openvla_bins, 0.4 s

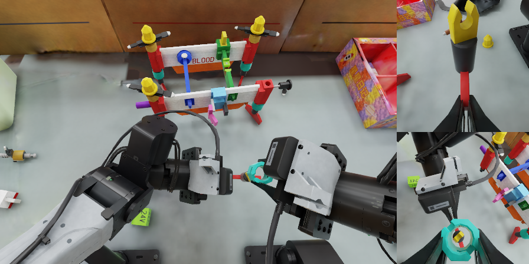R 98 64 294, -64 -9 76, 36 -91 19, 30. L 56 95 418, 88 14 45, -3 97 -25, 7. Camera 553, 0 -43 -90

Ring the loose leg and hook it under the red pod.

127 128 128 128 127 127 0 128 128 128 128 128 128 0
